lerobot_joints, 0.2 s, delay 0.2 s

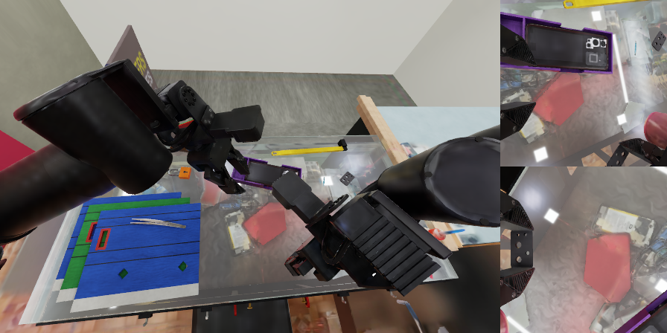R joints 66 -134 -49 -147 -152 21 -61, 183 -122 210, -1 0 -100, 56 -83 0, 45. L joints -51 38 -57 -127 -5 59 -79, 359 4 247, -10 -47 -88, -96 27 -4, 45. Camera 164 26 656, 50 -10 -86, -8 -99 7
{"right_j1.pos": 66.1, "right_j2.pos": -134.0, "right_j3.pos": -49.1, "right_j4.pos": -147.1, "right_j5.pos": -151.9, "right_j6.pos": 21.4, "right_j7.pos": -61.3, "right_grip.pos": 44, "left_j1.pos": -50.6, "left_j2.pos": 37.8, "left_j3.pos": -57.5, "left_j4.pos": -126.8, "left_j5.pos": -5.3, "left_j6.pos": 58.9, "left_j7.pos": -79.2, "left_grip.pos": 44}

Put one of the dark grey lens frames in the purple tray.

{"right_j1.pos": 64.7, "right_j2.pos": -141.5, "right_j3.pos": -53.6, "right_j4.pos": -135.5, "right_j5.pos": -152.8, "right_j6.pos": 32.4, "right_j7.pos": -55.0, "right_grip.pos": 33, "left_j1.pos": -40.9, "left_j2.pos": 49.3, "left_j3.pos": -47.2, "left_j4.pos": -133.6, "left_j5.pos": 0.2, "left_j6.pos": 52.3, "left_j7.pos": -76.8, "left_grip.pos": 43}
